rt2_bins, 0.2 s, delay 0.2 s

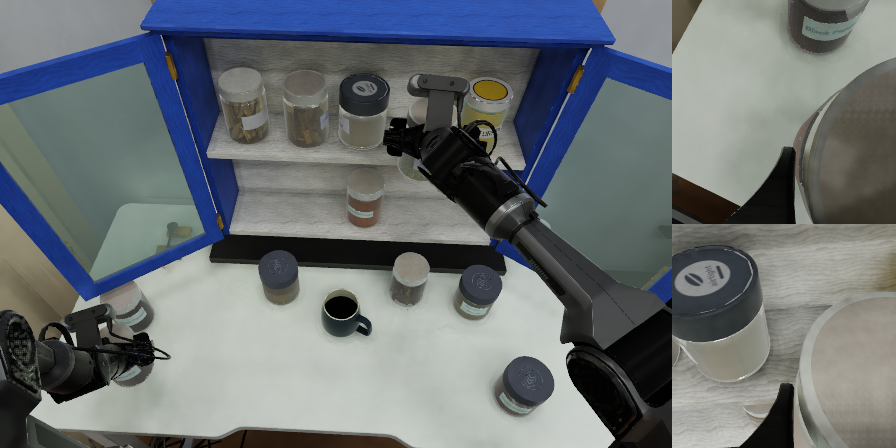R 474 -122 484, 84 -4 -54, -7 -100 -4, 79. L 225 407 158, 48 21 -85, 41 -91 0, 80. Camera -90 4 965, 62 2 -79, 4 -100 0

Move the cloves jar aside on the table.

0 141 128 125 127 128 129 116 128 128 128 128 128 128 82
